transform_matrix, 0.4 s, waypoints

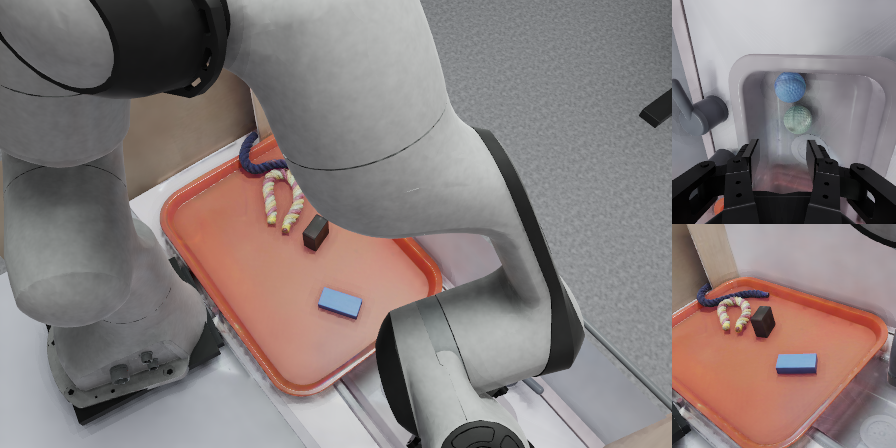R 293 -316 57, 27 24 -93, -95 -10 -30, 42. Camera 74 -398 845, 25 43 -87, 87 -49 0
matrix: 0.165 -0.948 0.273 0.293 -0.966 -0.098 0.241 -0.316 -0.201 -0.303 -0.931 0.057; gripper: 0.042

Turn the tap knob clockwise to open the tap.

matrix: 0.173 -0.848 0.500 0.376 -0.982 -0.112 0.149 -0.359 -0.070 -0.517 -0.853 0.095
